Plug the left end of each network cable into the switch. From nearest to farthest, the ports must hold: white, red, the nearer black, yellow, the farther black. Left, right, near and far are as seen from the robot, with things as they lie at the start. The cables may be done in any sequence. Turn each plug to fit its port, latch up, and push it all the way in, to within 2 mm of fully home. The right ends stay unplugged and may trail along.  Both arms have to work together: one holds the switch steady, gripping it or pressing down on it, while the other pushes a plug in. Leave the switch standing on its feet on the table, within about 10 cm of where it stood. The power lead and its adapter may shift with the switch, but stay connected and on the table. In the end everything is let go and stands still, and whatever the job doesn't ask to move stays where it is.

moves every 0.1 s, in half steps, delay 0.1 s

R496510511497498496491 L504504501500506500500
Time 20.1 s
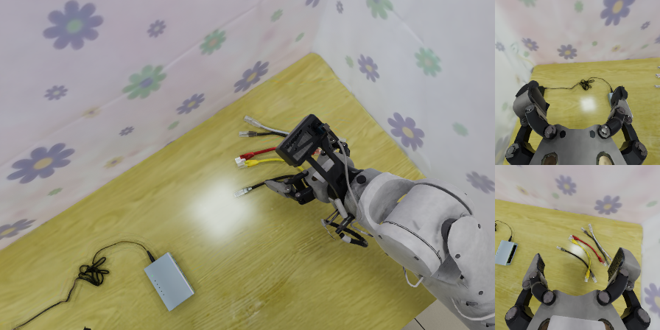C575 R512644296440558556568500573121e601637214 L419641221452530582586499551120e493629103

R492522522495494493491 L511506502502510500500
R487536537491492487471 L513514502502516500500
R485544550488490482475 L519518504500522500500
R481542549489490484485 L515518501500520500500
R481540550489490484472 L515518503502520500500
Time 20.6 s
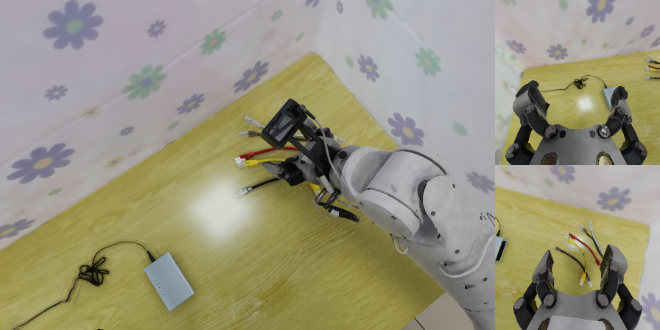C575 R509653305444569546563499578089e596636224 L424643222466529590593498536120e489627100

R481546550488488482474 L517518503502522502500
R482544554488488482484 L517518503502522502500
R488528535492494489500 L508512500500512500500
R486528535492494489474e483476550 L509512502500514500500
R483542540489490486474e473466562 L517514505502522500500
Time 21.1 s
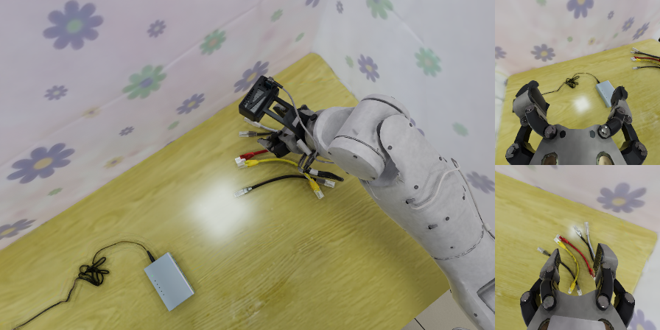C575 R505664315450580534555499583054e588631239 L428647224482527595598497519120e484626098

R484546554490488482484 L517518505502522500500
R488526535494492489500 L511512504500512500500
R489530529494496491485 L515514505500518500500
R485550529492492489485 L528518507502528500500
R488544525492494491491 L517518505502520500500
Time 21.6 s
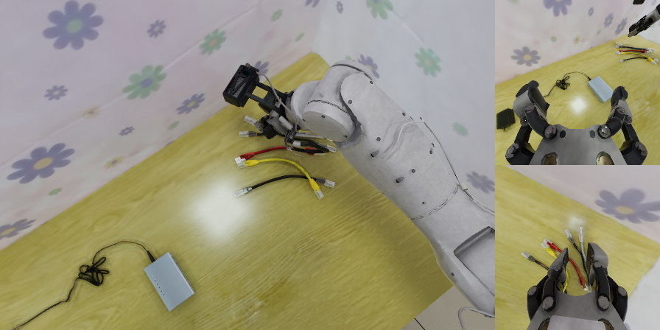C575 R503675325458587524548499588026e580624250 L434650225502525597600497499120e476625099

R494528513495498495500 L520518506502524500500
R497526505 L530524508504534501500
R498518500 L528528509502534502500
R498506498 L530528508502534500500e427480522
L530524508504536499500e421476525
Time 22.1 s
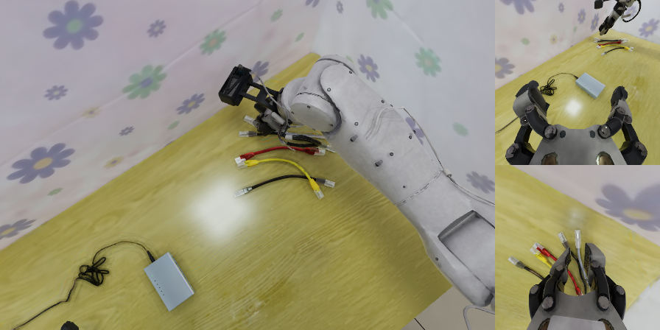C575 R502680327459589522548500588025e576621253 L441655227528521594596497472120e465623103

L530532506500538502500
L530528508502534502500
L524520510502530500500e446482545
L516516507500522500500e447476533
L511516504500518502500
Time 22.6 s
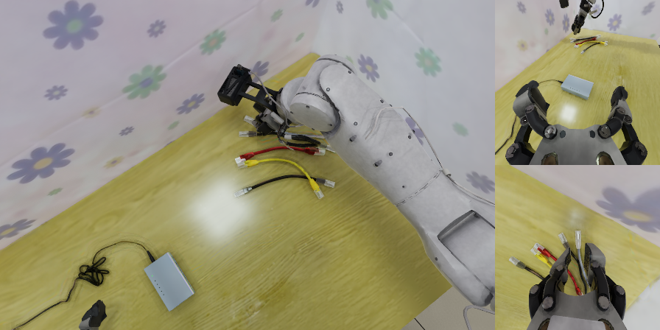C575 R502680327459589522547500588025e576621253 L449661229554519582584499445120e451619112

L515514503500516500500
L513512506500514500500
L511508504502512500500e466478525
L509508504502510500500e463474521
L508514498498512502500
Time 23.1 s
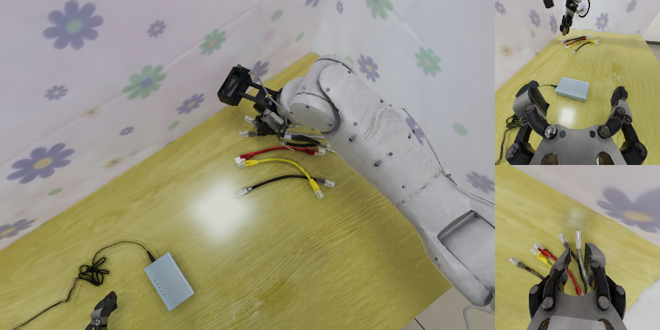C575 R502680327459589522547500588025e576621253 L452663230563517575576500436120e445616119

Re507496507 L511512502500512502500
Re507496507 L507506503500508500500
R505500503 Le483486509
Le486486503
L498502498
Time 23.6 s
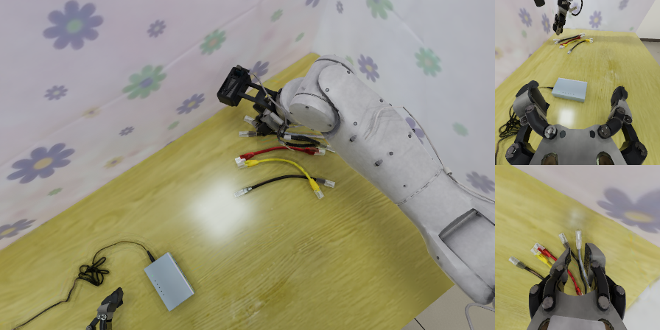C575 R502680327459589522547500588025e576620254 L454665230568518571573500431120e441614123

hold
hold
hold
hold
hold
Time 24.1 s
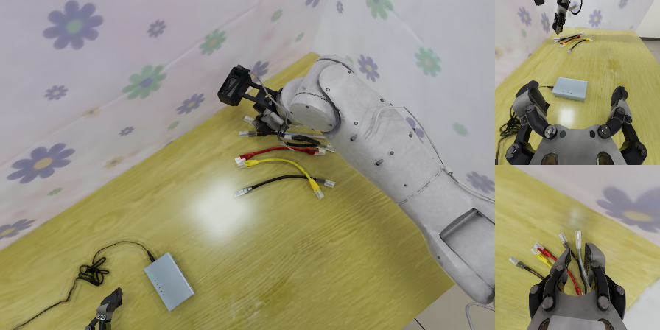C575 R502680327459589522547500588025e577621254 L453665230568518571573500431120e441613123

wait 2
R502504502502498502500
R504510501503496504500
R508512498
R508512498501498504500
R506514499503498506500
R508512498
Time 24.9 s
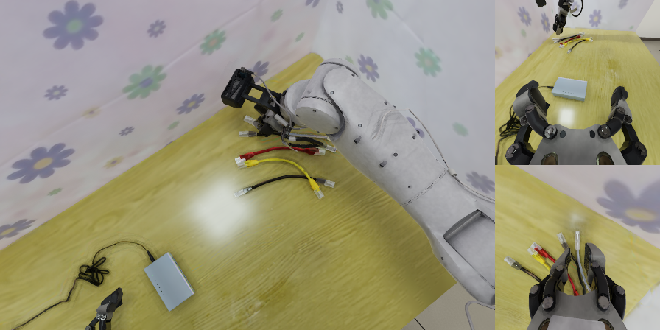C575 R502682327455586523545500589025e579621253 L453665230568518571573500431120e441613123

R504512499
R502512502500498502500
R502512500
R504512499
R502514500
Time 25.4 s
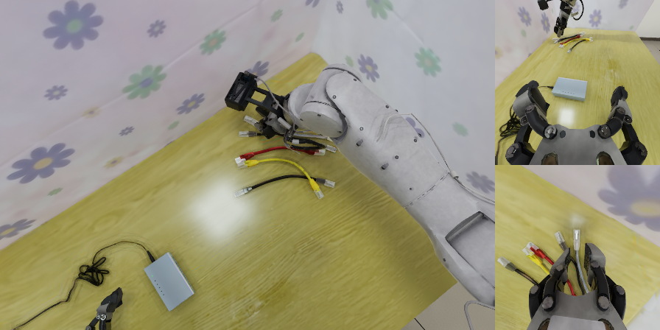C575 R503684328454586523545500590025e580622253 L453665230568518571573500431120e441613123

R502514498
R499510496
R499510496
R500512498
R500512498
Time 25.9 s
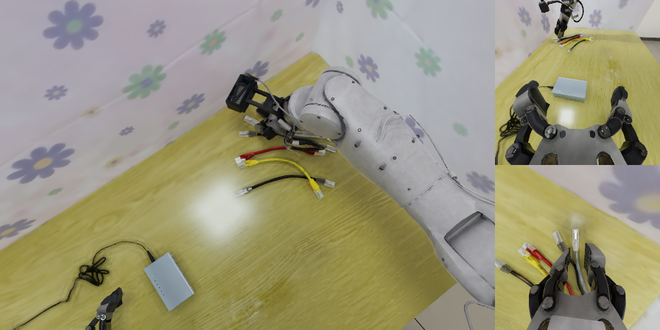C575 R503687328454586523545500589025e579622253 L453665230568518571573500431120e441613123

R499510496
R499508496
R499510496
R499512496
R499512496
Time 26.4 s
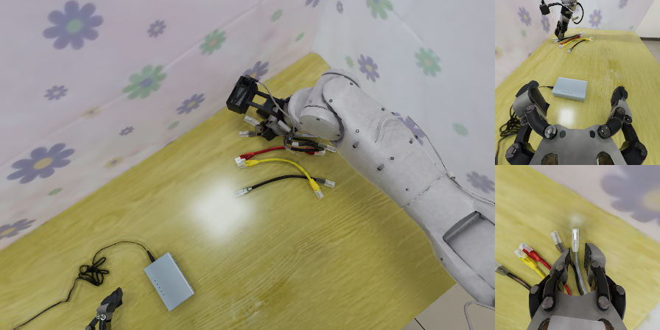C575 R503688328454586523545500589025e579622253 L453665230568518571573500431120e441613123

R500500500500500500500
R500500500
hold
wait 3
R500500498500500500476
R500498498500500500476
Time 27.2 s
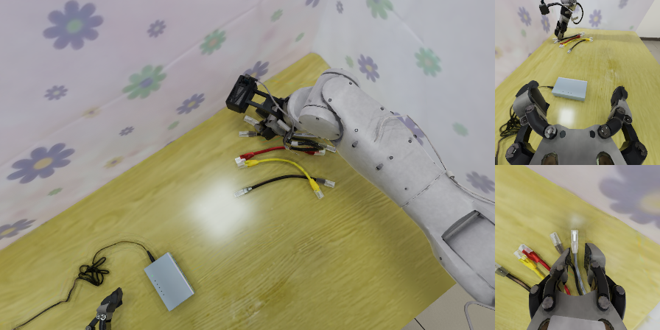C575 R503688328454586523545500589012e579622253 L453665230568518571573500431120e441613123

R500498500500500500488
R500498500500500500491
R500498500500500500490
R500498500500500502491
R498490500 L515512505498502502500
R500484500 L532526508496506503500
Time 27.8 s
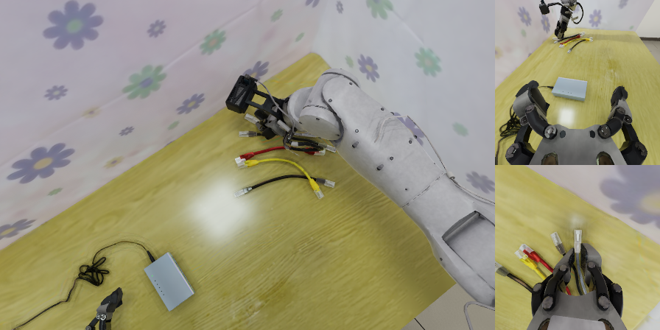C575 R503687328453585523545500590011e579622252 L454666230568519571573500431120e441613125

R497466484 L550534515496512503500
R492454467 L554538518495514505500e496498542
R484456450 L544528516497510505500e491492536
R483464442 L534524508497510505500
R482468436 L528520507496508503500
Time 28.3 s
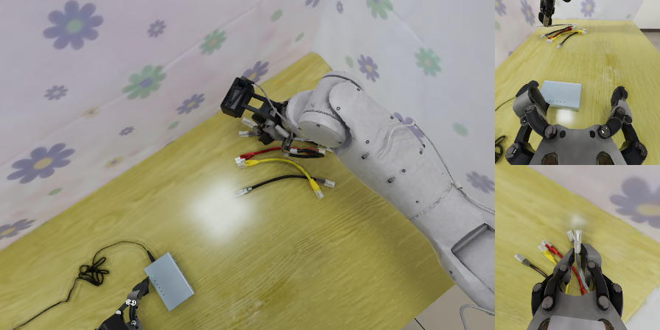C575 R500678319454586524545500589011e582625249 L464674233573524564566500425120e441614131

R479472433500490500491 L518514507
R478476431500482498491 L507512503
R485488454500486498491 L502508502e490490512
R486496460502478498491 L504508499e488488512
R487500454501468496491 L503512493
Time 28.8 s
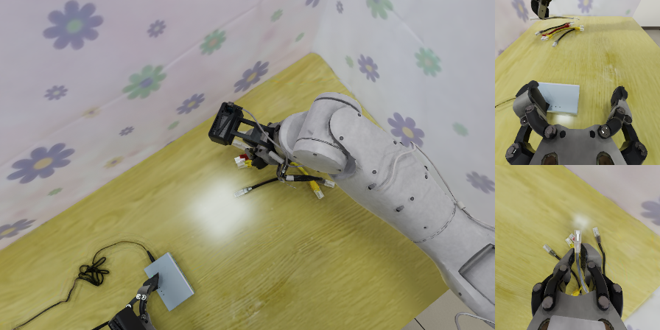C575 R496673306452586518533499594011e585627245 L466677234574525563565500424120e441613134

R486500450499462496491e516488519 L500514492496500501500
R487500454501462496491e515484526 L502518491494500501500
R490500457503462495491 L502522487492500502500
R487500452501462496491 L501526485493502503500e493492505
R487500454501462496491 L501530484493502503500e491490508
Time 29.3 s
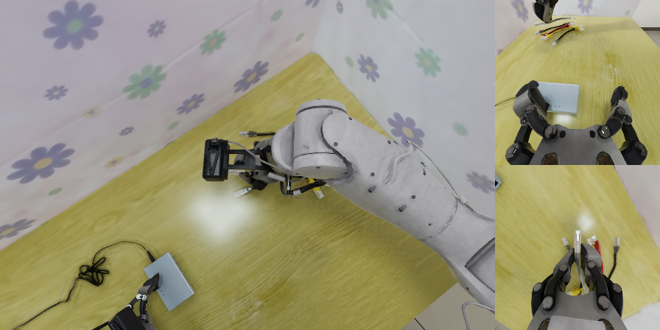C575 R492673293452588501499498600011e586625249 L466677234574524563565499424120e440612135

R487500454501462496491e501478528 L502532481491502506500
R489502455501464496491e503472534 L503534483491502506500
R492502459501462494491 L502534481491502506500
R489502455501462494491 L502534481491502506500
R487500456501462496491 L502534481491502506500
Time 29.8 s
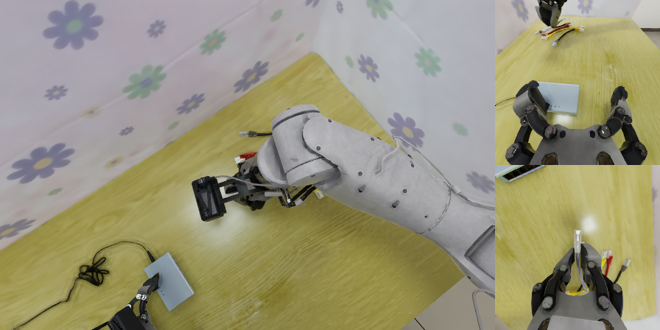C575 R489673281458589485464499593011e585620255 L466677234574524563565499424120e438611136

R486502450501464496491e488470531 L502534481491502506500e493492505
R486504450501466496491e488466535 L502534481491502506500e491490508
R488512447503476495491 L502536481491504508500
R484516438502486498491 L502534481491502506500
R484514440500490498491 L502534481491502506500
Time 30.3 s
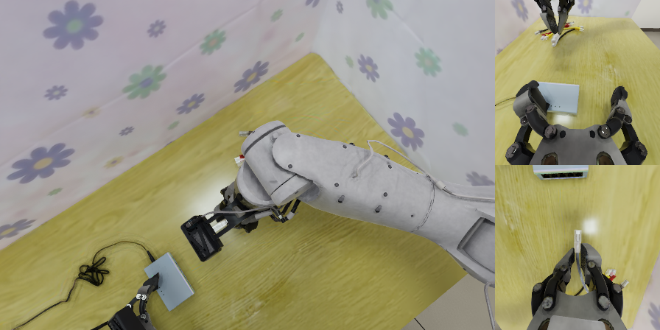C575 R485674267465590476442499582010e581617258 L466677234574524563565498424120e437609137

R485520442e494490509 L502534481491502506500
R482524440e496488511 L502534481491502506500
R488522447 L502534481491502506500
R491514463 L502534481491502506500e495494505
R488516470 L502534481491502506500e493492507
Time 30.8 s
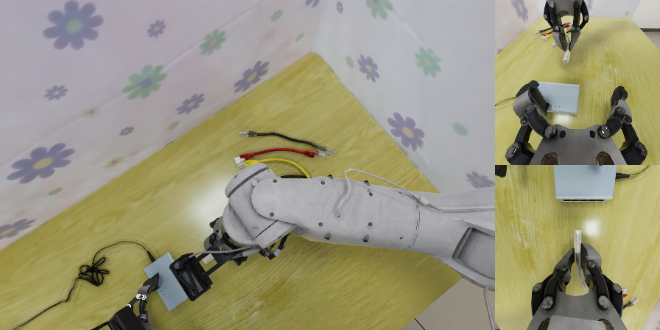C575 R481678254466591476441499581010e579617258 L466676234574524563565498424120e437609137

R489520474 L502536481491502508500
R489520476e490496502 L502536481491502506500
R492518481e493492505 L502534481491502506500
R496514489 L502534481491502506500
R496512491 L502536481491502506500
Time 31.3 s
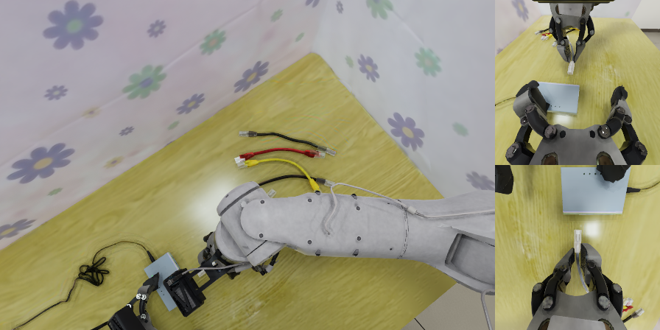C575 R478682249466591475441499581010e576617257 L466677234574524563565498424120e436608138

R494512491 L502536481491502506500
R496514491 L502534481491502506500
R496514491 L502534481491502506500e495494507
R498512492 L502536481491502506500e495492507
R501508494 L502536479491504508500
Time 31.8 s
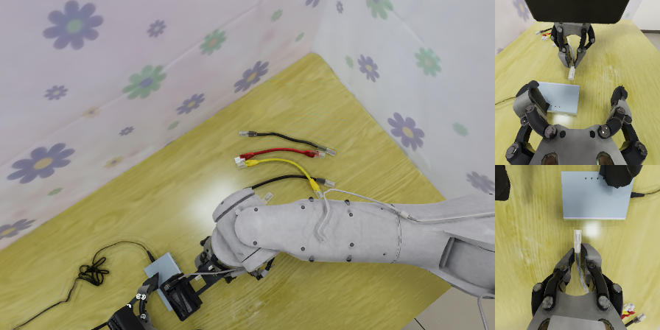C575 R476684247466591475441499581010e575618256 L466676235574524563565498424120e436607139

R502504498e499494506 L502536481491502508500
R502504498e499494506 L502536481491502506500
R503502504 L502534481491502506500
R502504502 L502534481491502506500
L502536481491502506500
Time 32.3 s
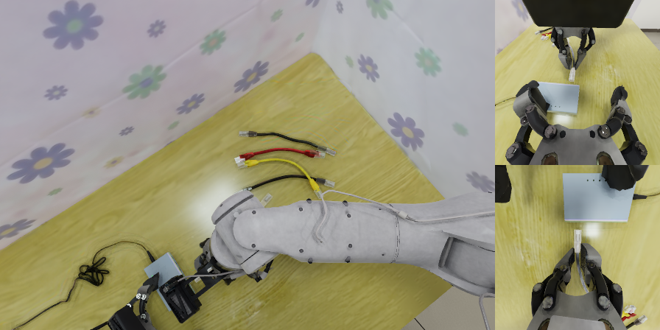C575 R476685247466591475441499580010e575618256 L466677234574524563565498424120e435607140

L502536481491502506500
L502534481491502506500
L502534481491502506500
L502536481491502506500
L502536481491502506500
R497500496506500501491 L502536481491502506500
R496502491513500502491 L502536481491502508500
R493502483508498500491 L502536481491502508500
R492502481 L502536481491502506500
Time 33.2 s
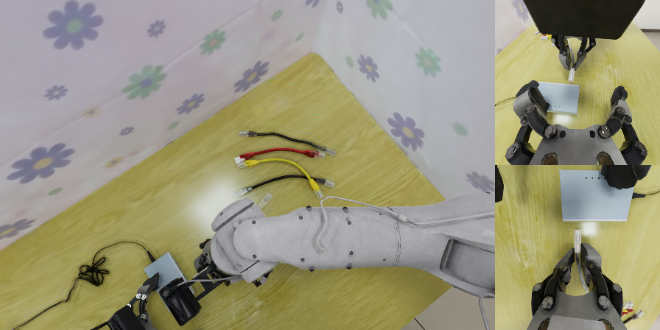C575 R476685246466592481441495581010e574618256 L466677234574524563565498424120e435607140

R489502488 L502534481491502506500
R493502493 L502534481491502506500
R493500493 L502536481491502506500
R493500495 L502536481491502506500
R493500495 L502536481491502506500
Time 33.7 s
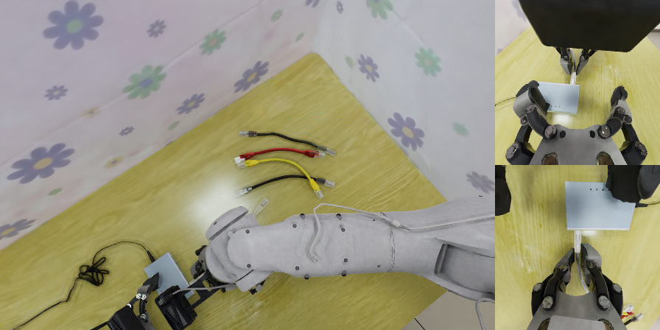C575 R474686244466592480441495580010e573618255 L466677234574524563565498424120e435607140

R495498495 L502536481491502508500
R493498495 L502536481491502508500
R493498493 L502536481491502506500
R490496492 L502534481491502506500
R490494490 L502534481491502506500
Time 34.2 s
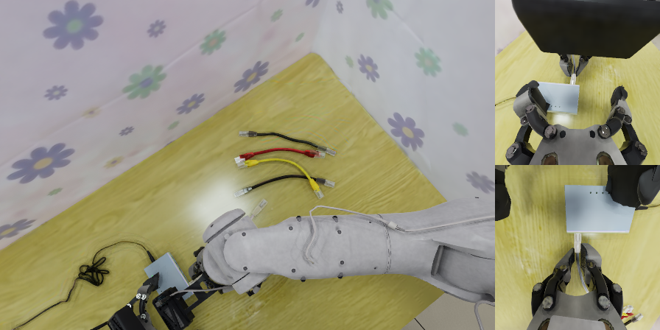C575 R473686244466592481441495581010e571618254 L466677234574524563565498424120e435607140

R490494490 L502536481491502506500
R488496490 L502536481491502506500
R488496490 L502536481491502506500
R488496490 L502536481491502508500
R490496492 L502536481491502508500
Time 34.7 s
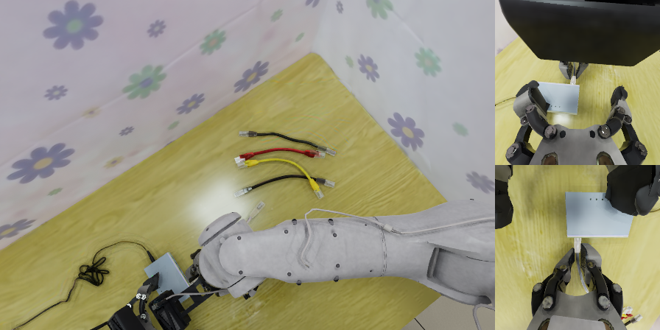C575 R471686243466592481441495581010e570619254 L466677235574524563565498424120e435607140

R491498494 L502536481491502506500
R493498495 L502534481491502506500
R493496493 L502534481491502506500
R495496493 L502536479491502506500
R495496493 L502536481491502506500
R495496493 L502536481491502506500
R495496493 L502536481491502508500
R495496493 L502536481491502508500
R495496493 L502536479491502506500
R498498498500500502514 L502534479491502506500
R500498502500500500510 L502534481491502506500
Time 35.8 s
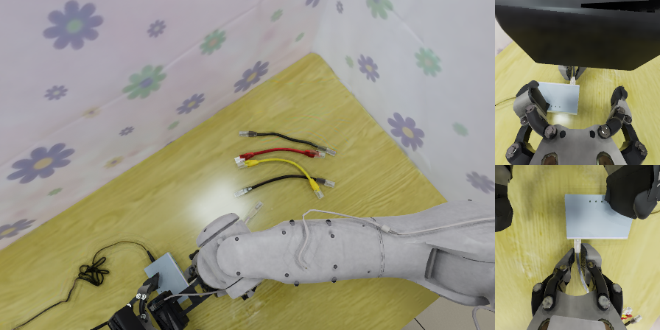C575 R471686242466592481441495581012e569619254 L466677235574524563565498424120e435607140

R500498502498500500507 L502536481491502506500
R499498506 L502536479491502506500
R502488508 L502534479491502506500
R502478508 L502534481491502506500
R504472511 L502536481491502506500
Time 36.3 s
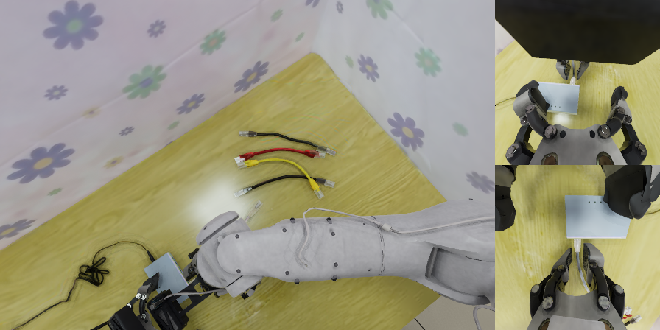C575 R471684243466592480441496580020e570618255 L466677235574524563565498424120e435607140

R507468517 L502536479491502506500
R516468540500504502500 L502534479491502506500
R524468559500506502500 L502534481491502506500
R522476553500506500500 L502536481491502506500
R519486553498508502500 L502536479491502506500
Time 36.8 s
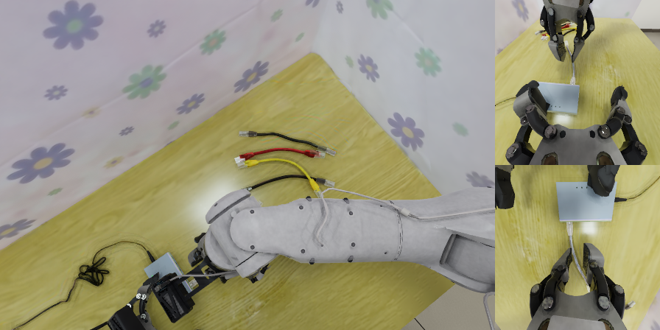C575 R475677252465592481444496582020e575615258 L466677235574524563565498424120e435607140

R522492561498510502500 L502534479491502506500
R529496574498512500500 L502534481491502506500
R518498550498508500500 L502536481491502506500
R518498550498508502500 L502536479491502506500
R524496559496508503500 L502536479491502506500
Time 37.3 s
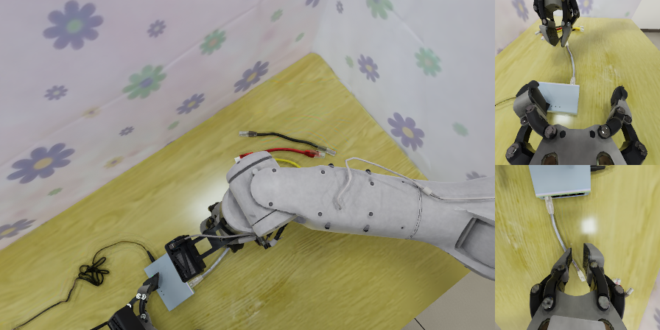C575 R480676264462590481449497586020e580613261 L466677235574524563565498424120e435607140

R531498577498512500500 L502536481491502508500
R518498551500510500500 L502536481491502506500
R518498550498508500500 L502536479491502506500
R524496559496510503500e515480515 L502534479491502506500
R529496578498514502500e518476519 L502536481491502508500
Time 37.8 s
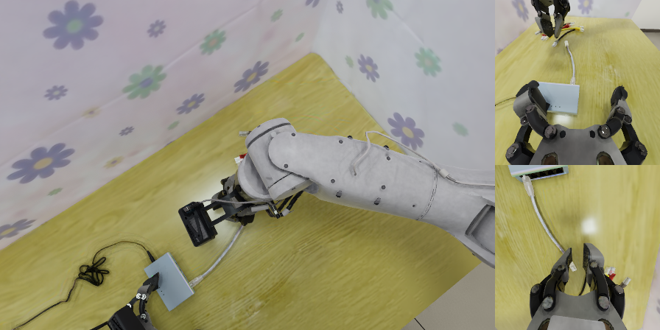C575 R485676279459589482457498590020e583610264 L466677235574524563565498424120e435607140

R522500551500508500500 L502536481491502508500
R521502547498506498500 L502534479491502506500
R523502557496508501500 L502534479491502506500
R529502574498512502500 L502536479491502506500
R520500549500506500500 L502534479491502506500
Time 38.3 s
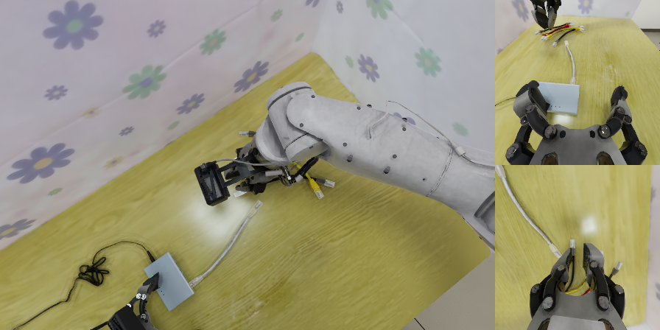C575 R491676293456588483464500593020e585607266 L466677235574524563565498424120e435607140

R516506540e496482511 L502534479491502506500
R514510540500502500500e492480512 L502536479491502506500
R521514543 L502534479491502506500
R519512535 L502534479491502506500
R511508524 L502534481491502506500
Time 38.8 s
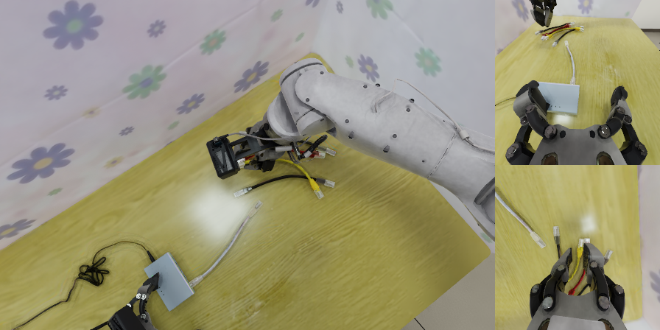C575 R495678303456588484465500594020e584603268 L466677235574524563565498424120e435607140

R507506515 L502534479491502506500
R505506513e496482509 L502536479491502506500
R507506513e496480511 L502536479491502506500
R512506518 L502534479491502506500
R509506517 L502534479491502506500
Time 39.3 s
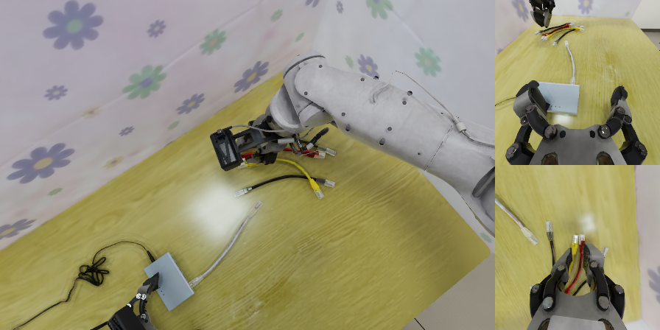C575 R496680306456588484465500594020e582601270 L466677235574524563565498424120e435607140

R507506513 L502534479491502506500
R506506511 L502534479491502506500
R505504507e497488507 L502536479491502506500
Re499488506 L502536479491502506500
R505500503 L502534479491502506500
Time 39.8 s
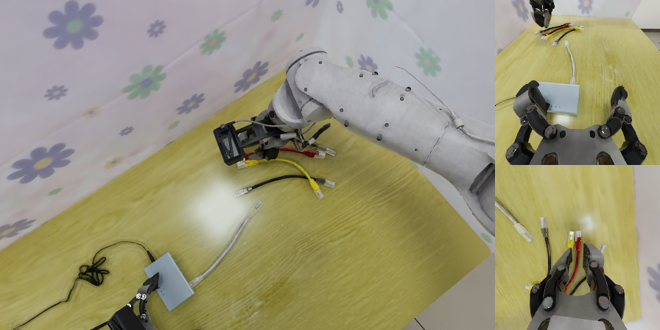C575 R497681308456588484465500594020e581600270 L466677235574524563565498424120e435607140

L502534479491502506500
L502536479491502506500
L502534479491502506500
L502534479491502506500
L502536479491502506500
L502536479491502506500
R500510500500502500500 L502534479491502506500
R502518502500504500500 L502534479491502506500
R504524501 L502534479491502506500
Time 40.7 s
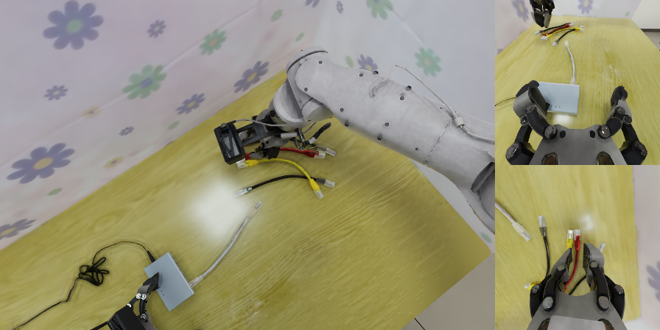C575 R497682309456589485467500594020e581600270 L466677235574524563565498424120e435607140

R502522500 L502534479491502506500
R500520498 L502534479491502506500
R500518498e493492503 L502536479491502506500
R502514500e495488505 L502536479491502506500
R503510504 L502534479491502506500
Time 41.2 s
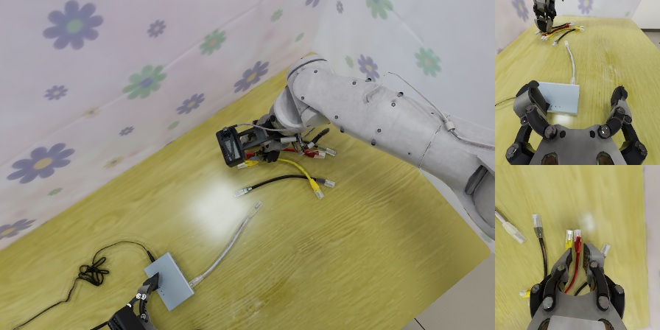C575 R498687309456589484467500594020e579600270 L466677235574524563565498424120e435607140

R498510502 L502534479491502506500
R498510500 L502536479491502506500
R500506500500502500481 L502534479491502506500
R500502500500502500481 L502534479491502506500
R500500498500500500491 L502534479491502506500
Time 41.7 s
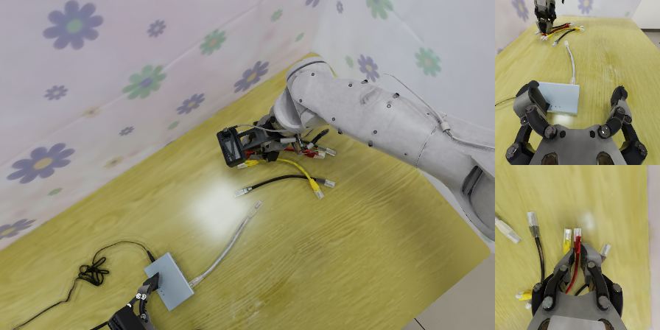C575 R498688309456589485468500595010e578600270 L466677235574524563565498424120e435607140

R500500498500500500491 L502536479491502506500
R500500500500500500491 L502534479491502506500
L502534479491502506500
L502534479491502506500
L502536479491502506500
L502536479491502506500
L502534479491502506500
L502534479491502506500
L502536479491502506500
L502534479491502506500
R500492500 L502534479491502506500
R500484500 L502536479491502506500
R493462485 L502534479491502506500
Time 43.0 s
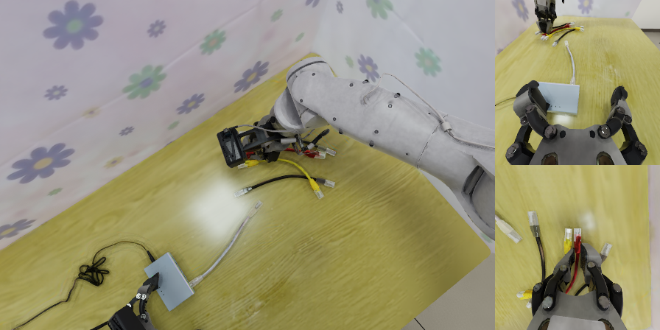C575 R498687309457589485468500595010e580599270 L466677235574524563565498424120e435607140

R486446472 L502534479491502506500
R473440444 L502536479491502506500
R467440425500494502491 L502534479491502506500
R468458417498486502491e518484507 L502534479491502506500
R472476428499482504491e505488505 L502536479491502506500
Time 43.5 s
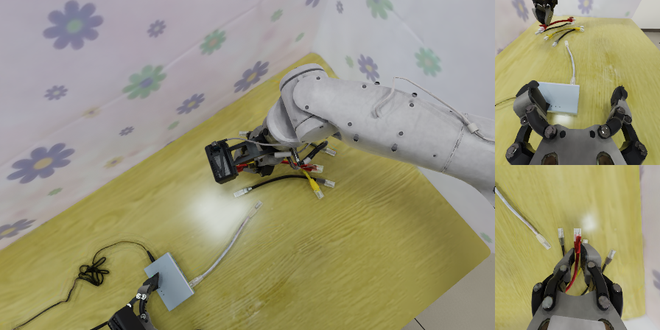C575 R492674295456588483465500594010e587597272 L466677235574524563565498424120e435607140

R479488433500482502491 L502536479491502506500
R478492431500480502491 L502534479491502506500
R476496429498476502491 L502534479491502506500
R473500426498474502491 L502536479491502506500
R485502452498484500491 L502534479491502506500
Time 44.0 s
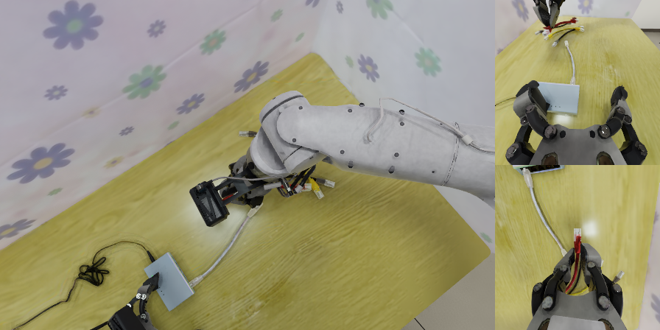C575 R486672278458587475448500585010e585597272 L466677235574524563565498424120e435607140

R484506450498490500491 L502534479491502506500
R480510441500488500491 L502534479491502506500
R477512423498484500491 L502534479491502506500
R487508454498490500491 L502534479491502506500
R486518458 L502536479491502506500
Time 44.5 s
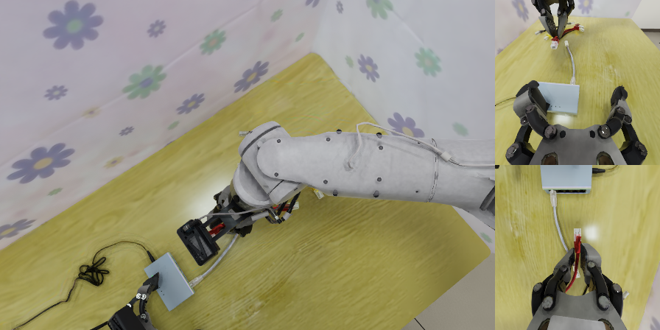C575 R482674265460587470440500580010e581599271 L466677235574524563565498424120e435607140

R480524451 L502534479491502506500
R482526440 L502534479491502506500
R490516459 L502536479491502506500
R490518471 L502534479491502506500
R487520476 L502534479491502506500
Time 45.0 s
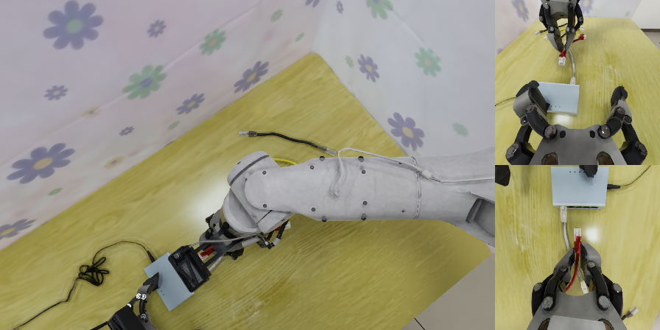C575 R477679256460587470440500580010e577602269 L466677235574524563565498424120e435607140

R490520478 L502536479491502506500
R493516483 L502534479491502506500
R493514487 L502534479491502506500
R495512487 L502534479491502506500
R496512489 L502534479491502506500
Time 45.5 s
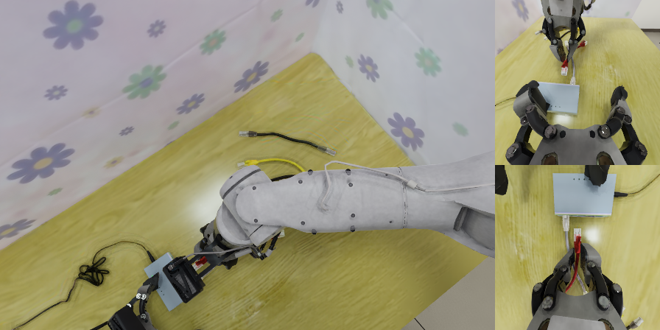C575 R475682252460587470440500580010e575604267 L466677235574524563565498424120e435607140

R494512489 L502536479491502506500
R494512491 L502534479491502506500
R497510493 L502534479491502506500
R499506496 L502534479491502506500
R501502496 L502534479491502506500
